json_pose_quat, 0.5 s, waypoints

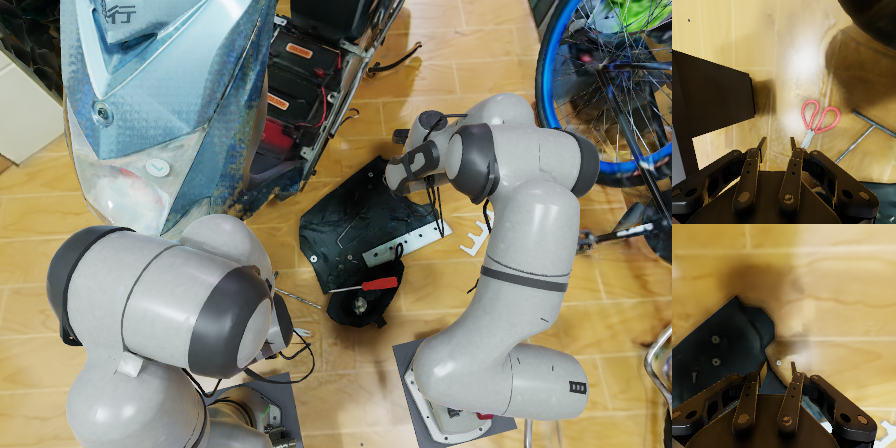R 546 -345 38, 0 0 -100, -19 -98 0, 42. L 152 141 131, -33 2 -95, 94 -8 -33, 40. Camera 87 -4 1212, 30 -7 -95, -23 -97 0
{"right": {"position": [0.546, -0.345, 0.038], "rotation": [0.001, -0.996, 0.094, 0.001], "gripper": 0.042}, "left": {"position": [0.152, 0.141, 0.131], "rotation": [0.121, -0.726, -0.667, 0.114], "gripper": 0.040}}

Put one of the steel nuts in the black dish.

{"right": {"position": [0.547, -0.345, 0.019], "rotation": [-0.001, -0.993, 0.114, -0.003], "gripper": 0.024}, "left": {"rotation": [0.121, -0.727, -0.667, 0.114]}}
